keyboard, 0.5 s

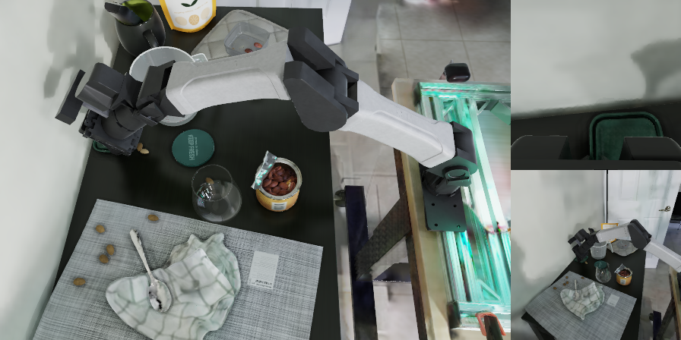R -285 687 405, -68 72 11, 15 -1 99, 12. Camera 703, 0 89 46, 100 0 0

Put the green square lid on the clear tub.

> d1 f2 x12
